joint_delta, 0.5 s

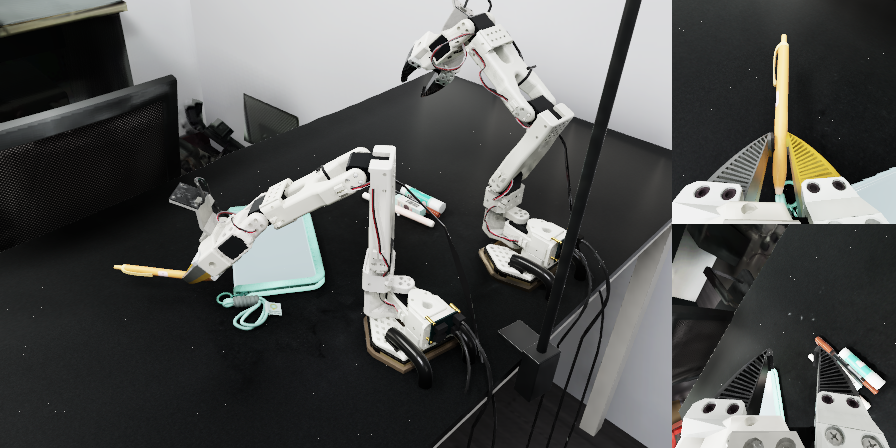R joints 0 -24 -10 80 -137, 220 -116 204, 70 0 -71, -54 -65 -53, 33. L joints -47 2 33 12 -87, 220 290 52, 55 43 -72, 64 -76 4, 9. Camera -404 556 587, 63 -52 -58, -64 -77 0

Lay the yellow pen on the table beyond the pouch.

R500500500500500501 L475651416429498491
